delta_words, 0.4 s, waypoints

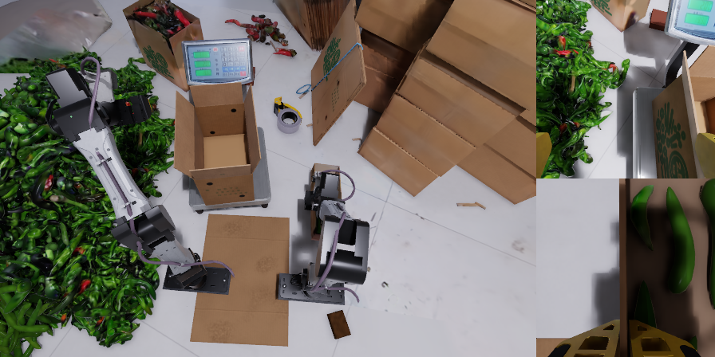R 188 969 413, -4 88 48, 99 8 -7, 3. L -371 602 513, 1 68 74, 98 -15 12, 94. Camera 1073, 2 89 46, 100 -2 0

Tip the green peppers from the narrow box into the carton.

R right 2 up 45 away 18 tipaway 5 ccw 1 tipleft 4 close 3 L down 1 tipnear 1
